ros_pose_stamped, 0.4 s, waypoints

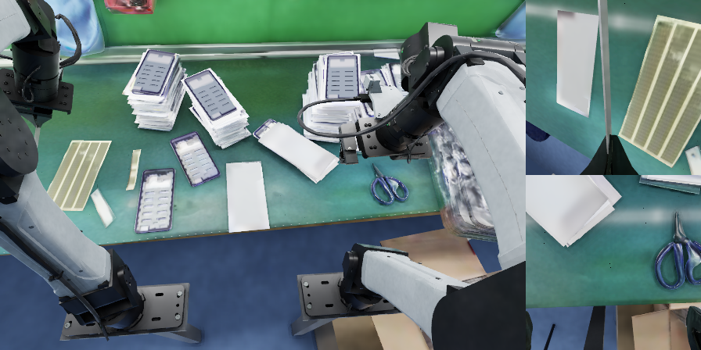R 209 -242 164, 29 1 -96, 5 -100 0, 98. L 330 389 157, 3 52 -86, 19 -84 -50, 0. Camera -91 -5 562, 55 -8 -83, -8 -100 4
right_pose: {position: {x: 0.2091, y: -0.2424, z: 0.1641}, orientation: {x: -0.989, y: -0.023, z: -0.146, w: 0.002}}
right_gripper: {position: 0.0979}
left_pose: {position: {x: 0.3297, y: 0.3891, z: 0.1567}, orientation: {x: -0.959, y: -0.088, z: -0.040, w: 0.265}}
left_gripper: {position: 0.0002}

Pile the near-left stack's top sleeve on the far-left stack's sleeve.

right_pose: {position: {x: 0.2085, y: -0.2424, z: 0.1636}, orientation: {x: -0.989, y: -0.017, z: -0.144, w: 0.002}}
right_gripper: {position: 0.0981}
left_pose: {position: {x: 0.3357, y: 0.4664, z: 0.1312}, orientation: {x: -0.935, y: -0.046, z: -0.015, w: 0.352}}
left_gripper: {position: 0.0000}
